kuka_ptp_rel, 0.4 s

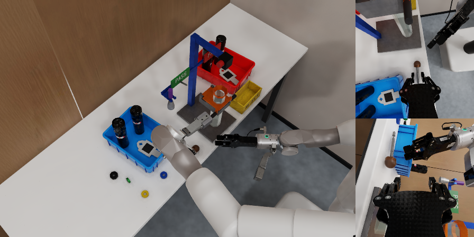R joints 14 18 -50 -73 -77 2 -22, 476 49 79, 76 65 0, -11 13 98, 54. L joints -64 24 70 -43 -7 4 -69, 540 143 54, 2 -45 -89, -100 6 -6, 25. Camera 168 610 1183, 37 -40 -84, -73 -68 0

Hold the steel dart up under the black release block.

R: GRIP(54.0)
L: PTP_REL {A1 0.64, A2 -2.66, A3 0.51, A4 5.04, A5 0.30, A6 -2.91, A7 1.23}
L: GRIP(23.9)
